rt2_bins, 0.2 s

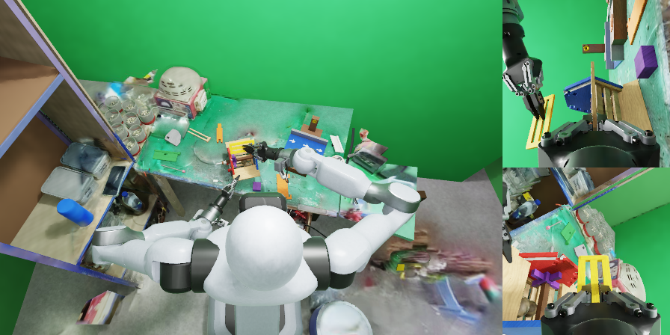R 538 39 207, 46 81 -35, 49 10 87, 12. L 449 65 95, 84 -55 1, 0 -1 -100, 6. Camera -128 30 1247, 48 -2 -88, -2 -100 1

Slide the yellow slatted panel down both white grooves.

0 126 128 124 128 128 128 255 128 128 128 128 128 128 255
